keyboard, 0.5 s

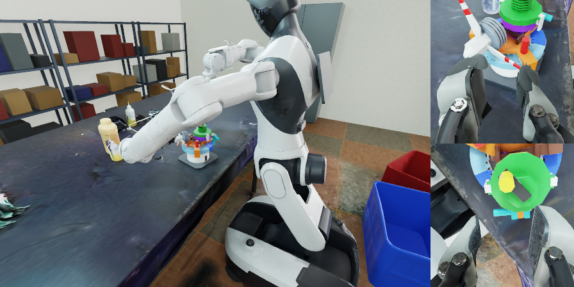R -63 384 1089, -23 97 -12, -47 0 88, 44. L -198 430 884, 32 20 93, 95 0 -32, 25. Camera 684, 0 47 88, 100 0 0

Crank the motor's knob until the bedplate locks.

esc
